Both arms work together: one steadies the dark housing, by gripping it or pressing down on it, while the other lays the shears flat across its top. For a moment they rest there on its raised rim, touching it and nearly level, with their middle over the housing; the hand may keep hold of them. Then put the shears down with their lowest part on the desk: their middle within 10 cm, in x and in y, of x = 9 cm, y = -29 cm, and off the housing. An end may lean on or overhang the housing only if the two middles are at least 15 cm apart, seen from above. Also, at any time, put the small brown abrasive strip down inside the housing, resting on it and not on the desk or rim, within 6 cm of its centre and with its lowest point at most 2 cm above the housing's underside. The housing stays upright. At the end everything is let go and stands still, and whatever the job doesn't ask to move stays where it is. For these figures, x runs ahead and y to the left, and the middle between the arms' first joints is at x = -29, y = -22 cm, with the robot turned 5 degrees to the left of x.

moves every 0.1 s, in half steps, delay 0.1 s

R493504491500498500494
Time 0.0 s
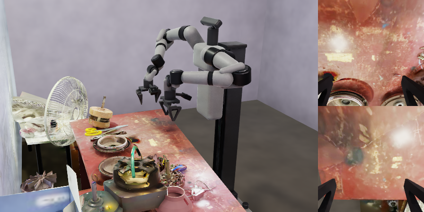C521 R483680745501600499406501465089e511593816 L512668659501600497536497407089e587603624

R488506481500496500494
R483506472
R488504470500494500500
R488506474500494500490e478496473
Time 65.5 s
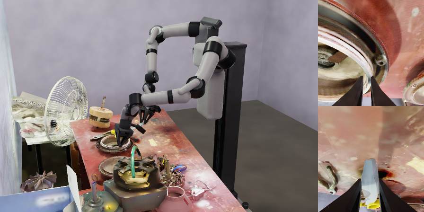C521 R476694703471589466580503440022e496583776 L450699642474596488542500409010e541623644

R509488522
R511490523
R507488522499498502490
R507488522
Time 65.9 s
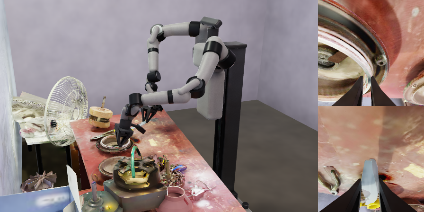C521 R479694708471589466580503440022e498581779 L450699642474596488542500409010e541623644

R509488521e508498535
R508490514e507504534
R508498518
R509502521499498502490
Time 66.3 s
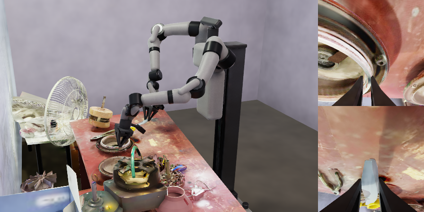C521 R481694712471589465581503441022e499581784 L450699642474596488542500409010e541623644

R513502522
R513502522
R513500517e507508532
R515502518e507512534
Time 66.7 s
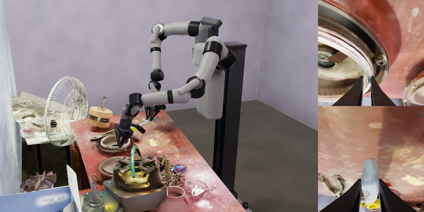C521 R484695717471589465582504442022e500581787 L450699642474596488542500409010e541623644

R509502516
R508506514500498500490
R508512514
R510514514e502520522
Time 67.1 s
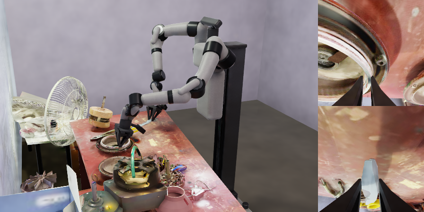C521 R486697720471589465582504443022e500583791 L450699642474596488542500409010e541623644

R507514515e503522527
R506512513
R505508508
R504506508
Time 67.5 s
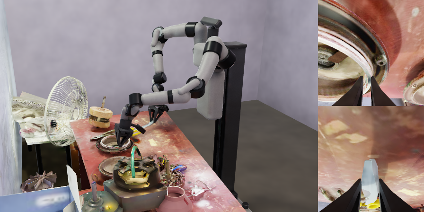C521 R489701723472589465582503443022e500587794 L450699642474596488542500409010e541623644

R500504506
R500504506e504516518
R496504505e503518520
R500506506
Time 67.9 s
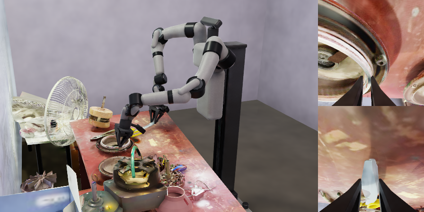C521 R489703724472589465582504443022e501589796 L450699642474596488542500409010e541623644

R501504503
R499502502
R497504503
R497504503
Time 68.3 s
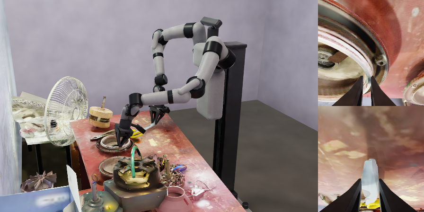C521 R491705725473589465582503444022e501591797 L450699642474596488542500409010e541623644

R497504503e503512514
R494504504e505512515
R493504506
R496502500
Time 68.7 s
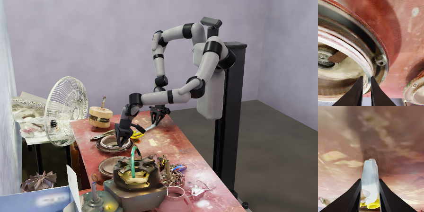C521 R491707726472589465582503443022e501593799 L450699642474596488542500409010e541623644

R490502498
R492504497
R490504498
R491502501
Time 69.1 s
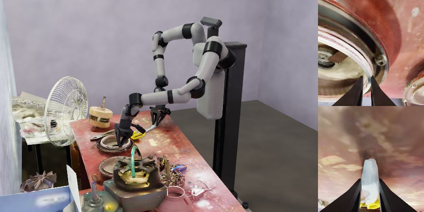C521 R492708726473589464582503443022e501594799 L450699642474596488542500409010e541623644

R491500501
R491500501
R491500501
R491500501
R492498499
R494498500
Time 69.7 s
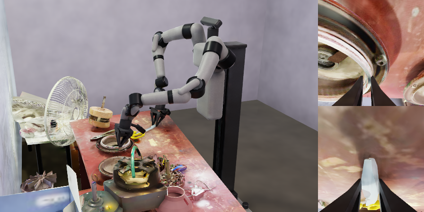C521 R491708727472589465582503443022e501595799 L450699642474596488542500409010e541623644

R496498500
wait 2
R500498500500500500520 L500502500500500500523
R500500500500500500520 L500500500500500500523
R501500498500500500518 L500502500500500500518
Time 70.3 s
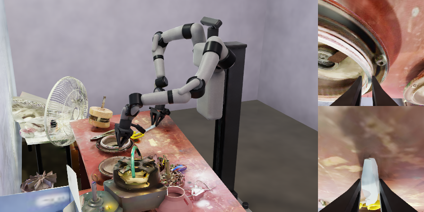C521 R491708727472589465582504443031e501595799 L450699642474596488542500409021e541624644

hold
hold
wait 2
R505480504 L501480503
R508462507 L505460504
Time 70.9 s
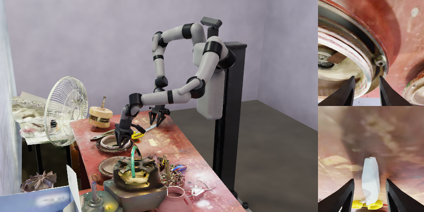C521 R491708726471589465582504443041e501593799 L450699642475596488542500409031e541623644

R512438513 L508436501
R517432523 L508418495
R515430523 L508416495
R515432518 L508422496
